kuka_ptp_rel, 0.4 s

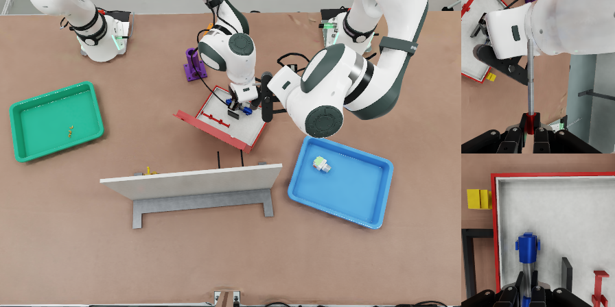R joints 73 36 -12 -102 11 138 -7, 300 53 43, -1 -1 -100, 89 -46 0, 13. L joints -27 22 -4 -90 -22 73 56, 367 189 299, -71 -4 -70, -70 -5 71, 12. Camera 850 35 1043, -33 -1 -94, 0 100 -1

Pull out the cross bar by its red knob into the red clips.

R: PTP_REL {A1 -0.32, A2 1.12, A3 0.00, A4 2.43, A5 -0.01, A6 -1.27, A7 0.00}
R: GRIP(25.0)
L: PTP_REL {A1 2.61, A2 -0.61, A3 0.64, A4 -0.52, A5 1.83, A6 -1.18, A7 3.03}
L: GRIP(0.0)
